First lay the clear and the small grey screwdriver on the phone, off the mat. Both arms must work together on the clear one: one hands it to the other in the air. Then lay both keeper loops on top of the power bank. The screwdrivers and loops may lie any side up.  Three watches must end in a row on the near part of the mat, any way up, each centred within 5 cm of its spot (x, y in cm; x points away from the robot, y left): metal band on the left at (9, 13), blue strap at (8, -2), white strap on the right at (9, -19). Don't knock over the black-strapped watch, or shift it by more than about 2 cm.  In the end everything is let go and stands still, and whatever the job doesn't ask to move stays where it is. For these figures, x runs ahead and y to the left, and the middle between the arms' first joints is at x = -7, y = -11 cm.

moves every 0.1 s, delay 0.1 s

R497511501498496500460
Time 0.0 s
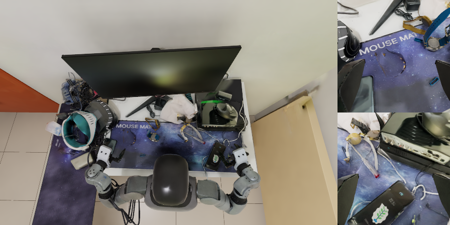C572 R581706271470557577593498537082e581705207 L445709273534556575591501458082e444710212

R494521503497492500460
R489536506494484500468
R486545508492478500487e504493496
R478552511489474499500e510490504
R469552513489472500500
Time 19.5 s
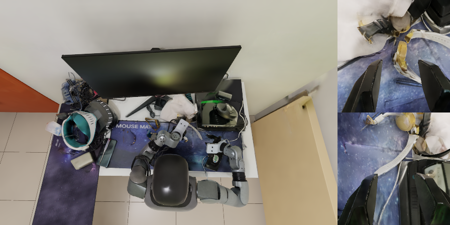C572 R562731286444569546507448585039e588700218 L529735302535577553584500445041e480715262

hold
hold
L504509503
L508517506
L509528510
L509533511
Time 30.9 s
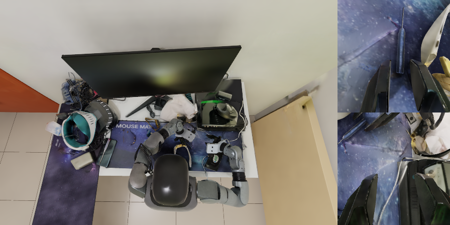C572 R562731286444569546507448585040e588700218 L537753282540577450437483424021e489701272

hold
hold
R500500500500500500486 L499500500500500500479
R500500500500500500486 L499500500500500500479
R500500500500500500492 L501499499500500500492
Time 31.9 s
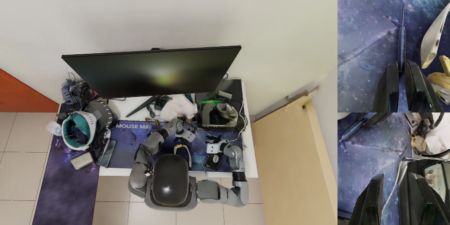C572 R562731286444569546507448585027e588700218 L537753282539577450438483424007e488700272

L503476507499485497493
L508470508497477493493
L509470509497469491493
L507473511496464490493
L503475512497461488493
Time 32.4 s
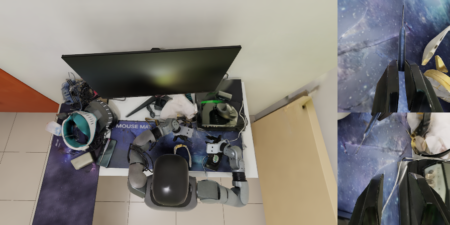C572 R562731286444569546507448585027e588700218 L537745287557575465463485408007e476699274

L502475513499461487493
L497475512501461487493
L495473511503462486493e479533471
L485473509505463486493e479536462
L479468510509464485493
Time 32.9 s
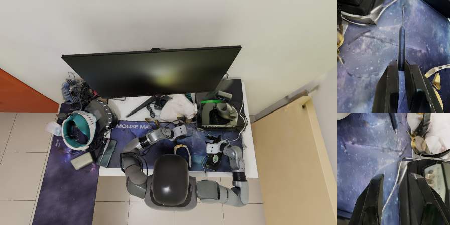C572 R562731286444569546507448585027e588700218 L534740290577563506519485403007e461708265

L467465504512470485493
L461466495513476486493
R485501497495499504500 L457467489513484487493
R470503493491498508500 L460464485513490487493
R449505487483497518500 L458467483512495489493
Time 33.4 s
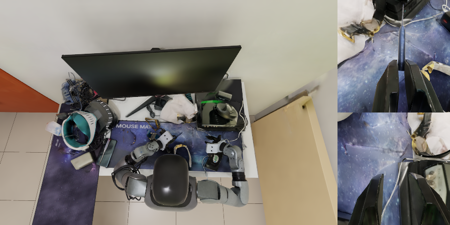C572 R560731286443569545507450586027e587701218 L518731287577547543553490416007e449716242

R438506483477498524500 L460467482512498490493
R431506481474498526500 L459469482512500491493
R428506478473498525500 L458471481512501492493
R428506478476497520500 L456474480512503494493
R427505478480497515500 L454475480512503496493
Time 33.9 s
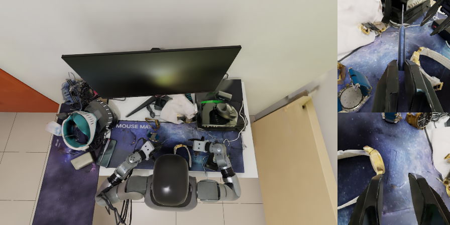C572 R533733280421556523517483597027e582708224 L499722276581533549555489417007e438703216

R428505477485496507500 L448479479510503498493
R429505477489496501500 L444483475508503499493
R430508476494495495500 L436488473505501501493
R430509476496494493500 L431491471502498502493
R432513475498492488500 L426499474498492505493
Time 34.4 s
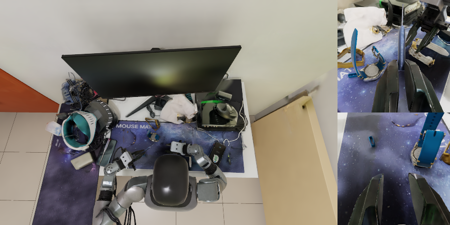C572 R502734273415552510513502599027e569717235 L476716266583525550553496415007e443692198

R434516477500491485500 L424505477496487508493
R452523481500490484500 L424516483490478513493
R469527486499491485500 L426524487486472516493
R486520492499494490500 L433532493482468517493
R492509495500496496500 L439536497480466516493
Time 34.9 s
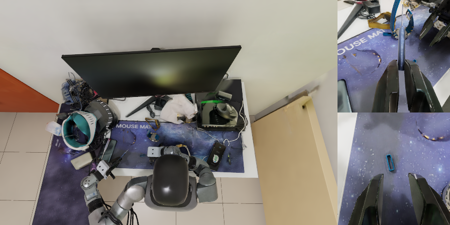C572 R480740266425566500501502600027e551719248 L445722259562541567574497433007e445689193

R497502497 L447540499478466515493
R496498497 L452543500476466514493
R496498497 L461546501477470510493
R496498497 L468547500478473508493
R497498498 L478540496483480505493
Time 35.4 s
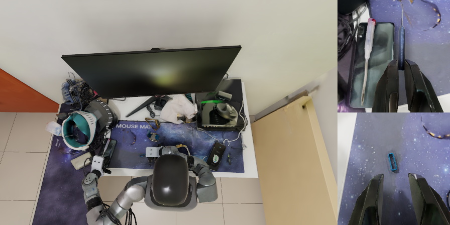C572 R479742265427568498500502600027e549718249 L425739262518569570597499476007e443688195

R498498499 L484532492487487503493
R498499499 L490522491492492501493
L493516492494496501493
L495509491496498502493
L495504492497499502493
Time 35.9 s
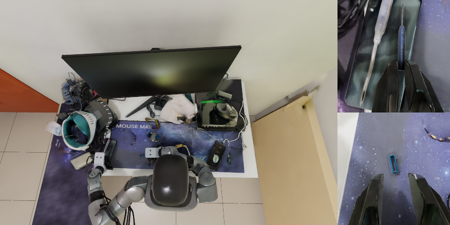C572 R478742265427568498499501600027e549718249 L421750263507577563600498492007e441692199

L495501493497499502493
L496500493
L496500493
L496500494
L497499497
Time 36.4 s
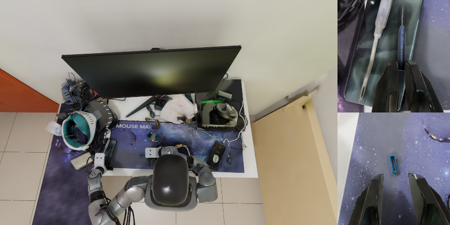C572 R478742265427568498499501600027e549718249 L421751261505578562600499493007e441692199

L497499498
L498499499
hold
hold
hold
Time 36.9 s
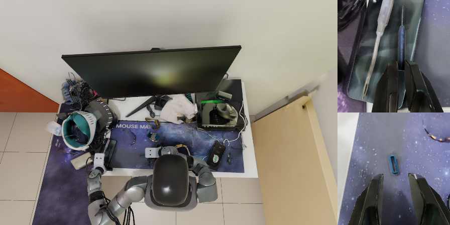C572 R478742265427568498499501600027e548718249 L420751261505579561600500493007e441692199

R494510500500501500500
R487521500
R483529500500502500500
R484531500
R488524500
R492518500
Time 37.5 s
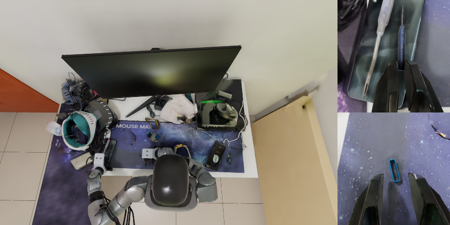C572 R473751265427568500501501600027e545720246 L420751261505579561600500493007e441692199

R497510499
R499504498
R500502498
R500501498
R501502498
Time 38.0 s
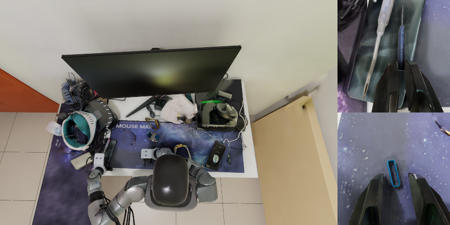C572 R471754265426568500500500600027e544720245 L420751261505579561600500493007e441692199

R501502498
R501501498
R501501499
R501501499
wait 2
R501501499500500499473 L500500500500500500518
R501501499500500500473 L500500500500500500518
R500501499499500500487 L500500500500500500513
R500501500499500500492
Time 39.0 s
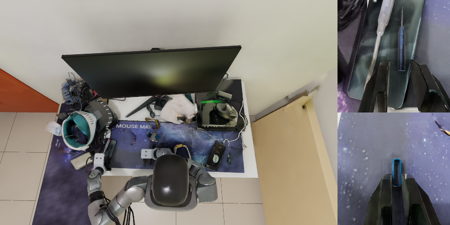C572 R471754265426568501501500600009e544720245 L420751261505579561600500493023e441692199

R500501500500500500492
R500501500500500500492
hold
R505491500 L501488498501501500500
R510481500499501500492 L502477496502501500500
R529471500498501505492 L516461505508502498500
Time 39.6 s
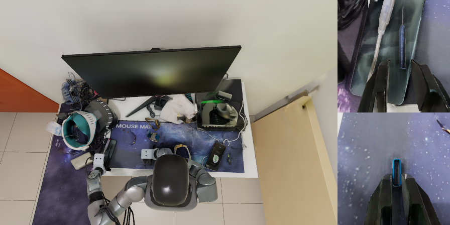C572 R473753264427569499501502600009e546720244 L420749260504579561600501492024e441691198

R543463503499502510492 L529452515514503496500
R555465502499501515492 L545459527521505494500
R557466502500500517492 L553469536526507494500
R561473504501500517492 L560482538529508493500
R558471506503500518492 L564490535528510493500
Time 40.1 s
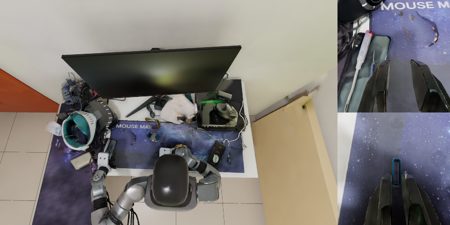C572 R497746263421561497504510599009e566718237 L435734268512561579599498486024e447690193

R562476507504501515492 L567495528523510494500
R564477509506502513492 L570497523519511496500
R567481509506503509492 L572499518509510499500e515526506
R569483511506504505492 L573501516501509502500e507524513
R570485510506506500492 L560506515498508503500
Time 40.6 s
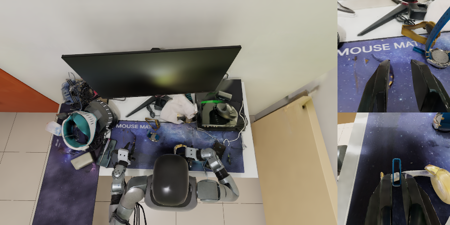C572 R526741263412548498505513599009e582708221 L462732281525535590597499474024e454704194

R572487509506507497492 L546511514499506502500
R574489509506508493492 L526510507499504500500
R575490509506509490492 L515506501
R575494508506510488492e513474501 L508502498
R575497508506510487492e512477506 L507500499
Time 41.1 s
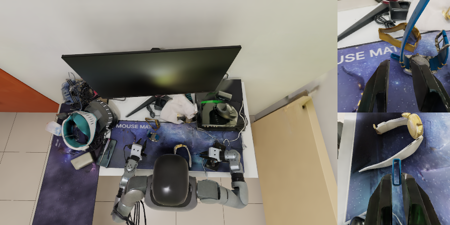C572 R556739264417556507515510598009e587700217 L474734285529538588595501468024e455711199

R564502507506509488492 L506499500
R552507505505508491492 L506499500
R537510505504505493492 L505498500e494497502
R527511504503504495492 L504498500e493496502
R516510501502502496492e502497510 L503498500
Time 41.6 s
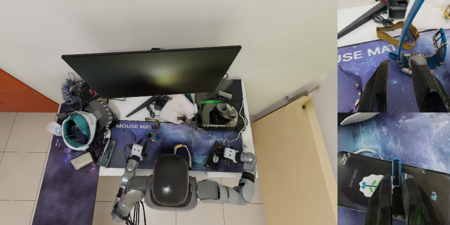C572 R578742266426565518526503596009e590697220 L475735285530538588594502467024e454711200

R510508500501502497492e503494507
R506502502502501498492
R504498505503502500492
R504497505503501499492
R504497505503502499492
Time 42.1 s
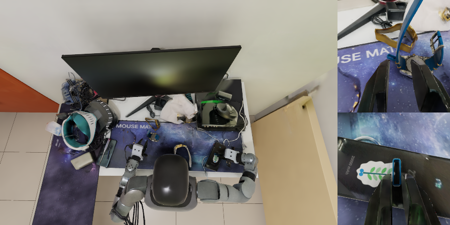C572 R581746265428567517526504596009e590697223 L476734285530537588594501467024e453710200

R504496505503502499492
R504496505503502499492
R504497505503502499492
R503497504
R502497502
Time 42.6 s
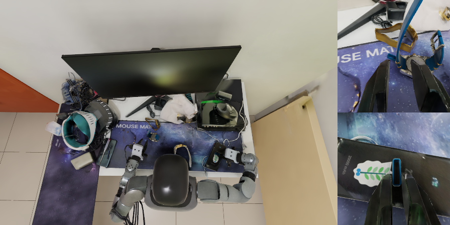C572 R581746266428567519528502596009e590697223 L476734285530537588594501467024e453710200

R501498501
hold
hold
hold
hold
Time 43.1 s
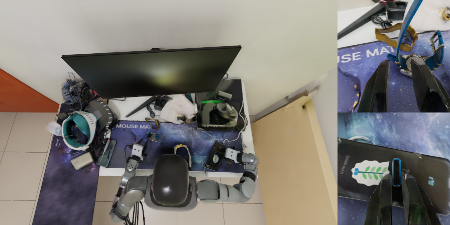C572 R582745267429567521529501596009e590697223 L476734285530537588594501467024e453711201

L503508510500499500508
L506517520500499500508
L508523524500499500505
L507527522
L505521516
L504514512
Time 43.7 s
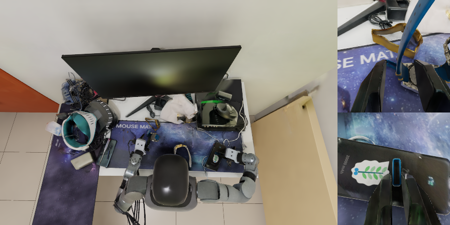C572 R582745267429567521529501596009e590697223 L479741294530536588595499468031e455717208

L502507505
L501503503
hold
L500499502
L501498502
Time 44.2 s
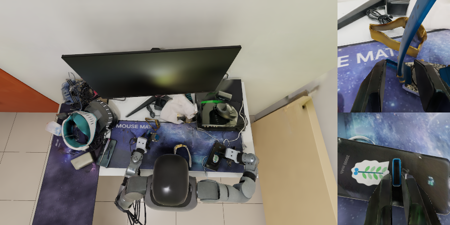C572 R582745267429567521529501596009e590697223 L479744295530538588595499468031e455719210

L501498502
L501498501
hold
hold
L500499500500500500468
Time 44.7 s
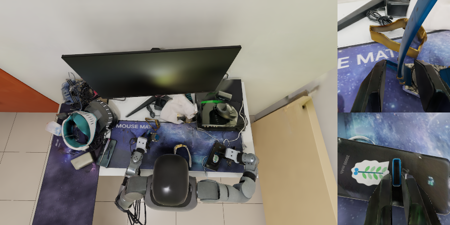C572 R582745267429567521529501596009e590697223 L479744296529537588595500468031e456719211

L500499500500500500468
L500500500500500500482
L500500500500500500495
L500500500500500500495
L500500500500500500495
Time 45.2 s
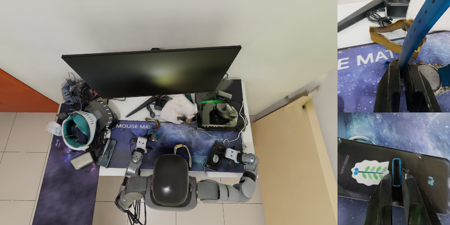C572 R582745267429567521529501596009e590697223 L479743296530537588595500468005e456719210

L500486499
L501473497501500501495
L505462490509499500495
L508460483517498500495
L511468479522497499495
L514475478524498500495
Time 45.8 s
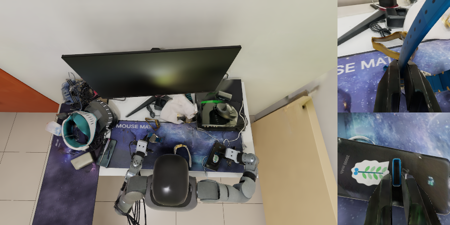C572 R582745267429567521529501596009e590697223 L481734291527530592596504471005e456715204

L514491466509501500495
L514502453494504500495
L507512455485505499495
L500517465485505498495
L497520481490503498495
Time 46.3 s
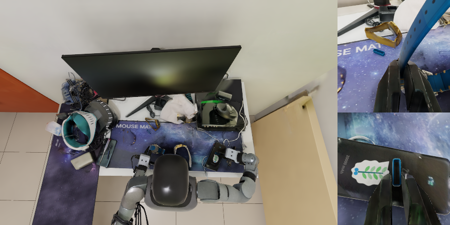C572 R582745267429567521529501596009e590697223 L484735274528532591595505469005e459704191

L496521491495501498495
L498517497
L499514497
L500508497
L501504497
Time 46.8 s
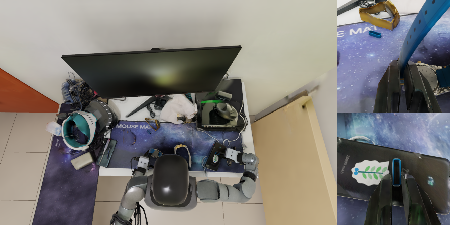C572 R582745267429567521529501596009e590697223 L483742271530537588594502467005e458703191

L502502497
L502501497
L502501497
L502501498
L501501498
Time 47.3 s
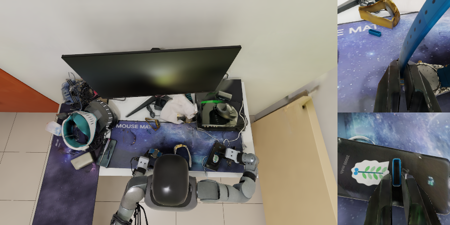C572 R582745267429567521529501596009e590697223 L483743271530537588594502467005e459703191

L501501498
hold
hold
hold
hold
R500500500500500500517 L500500500499500500525
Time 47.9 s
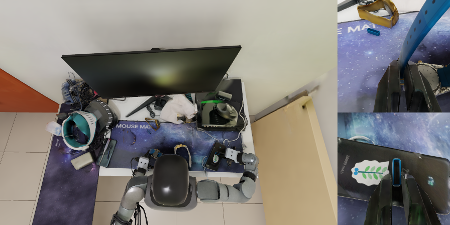C572 R582745267429567521529501596009e590697223 L483743270530537588594501467005e459703191

R500500500500500500517 L500500500499500500525
R500500500500500500513 L500500500500500500519
hold
hold
hold
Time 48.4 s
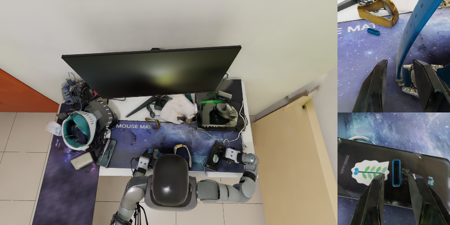C572 R582745267429567521529501596024e590696223 L483743270530537588594501467029e459702190

hold
R496491502499501502500 L496494489499500501500
R492482504499502503500 L492488477
R469478514498504510500 L482485459495500502500
R448479523498505516500 L474484449492500504500
R433484527498505519500e501498502 L466489483497500502500
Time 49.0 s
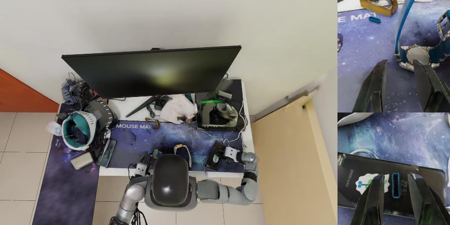C572 R576740269426563521531504595024e591693221 L479741258529545584594500467029e458693186

R429491525497505518500e498506506 L461492526506500499500
R428496523497505515500 L460496541510500498500
R427498521498506512500 L460498530507498498500e488520513
R428499519498507506500 L473498515504497499500e497511505
R427500519498507503500 L485498507502498500500
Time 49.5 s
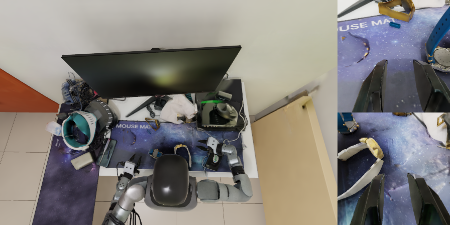C572 R547736281416546528538513592024e589697225 L466738264532538587594500465029e451690189

R427501516498507498500 L493499502
R427504513497507496500 L495500501
R429506511497508492500e465535535 L496500501
R431507510497508490500e453535539 L496500501
R433507509498508488500 L497500501
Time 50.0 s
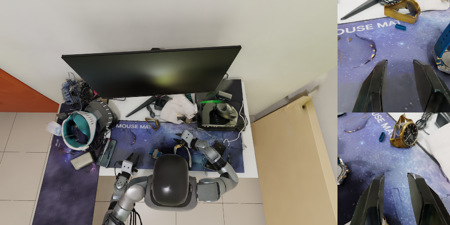C572 R515735290421548538550514586024e579709237 L464738265531537587594500466029e451691190

R437508510498508486500 L498500501
R441511510498510485500
R446516510497511483500
R462518508497511484500
R476519508499511485500
